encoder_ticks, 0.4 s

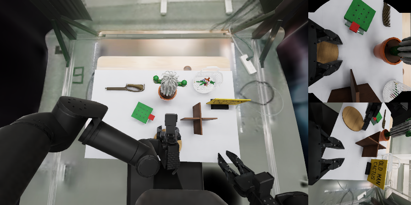R joints 148 -125 -27 -102 -38 -54 -74, 43 -254 91, 60 21 -77, 30 -95 -3, 34. L joints -40 17 -128 -100 101 -34 75, 153 -3 15, 36 -1 -93, 0 -100 1, 60. Camera 152 43 729, 19 4 -98, 3 -100 -3
3726,621,1743,886,1610,1439,1207,34,1595,2237,587,914,3193,1659,2897,60

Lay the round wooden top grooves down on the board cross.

3726,621,1743,886,1610,1439,1207,35,1669,2235,574,918,3121,1627,2937,60
